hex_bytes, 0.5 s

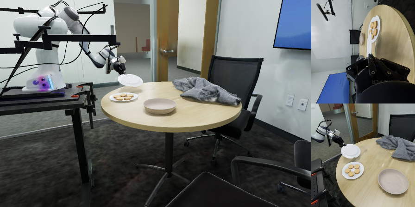R -233 301 1501, 51 25 -82, -16 97 19, 3. Camera 415, 0 34 94, 100 0 0

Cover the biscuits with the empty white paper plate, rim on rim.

A1777AA268148C883BFFD
